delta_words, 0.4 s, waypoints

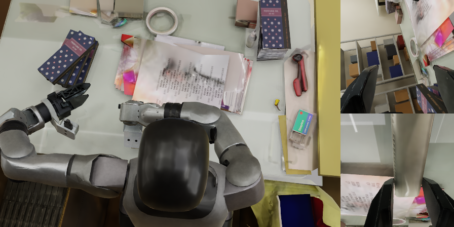R -87 1115 387, 4 94 34, -100 0 9, 30. L -217 1010 408, 78 26 57, -27 96 -7, 62. Camera 1166, 0 95 33, 100 0 0

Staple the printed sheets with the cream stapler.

R right 4 away 30 tipaway 0 close 30 L right 0 open 1
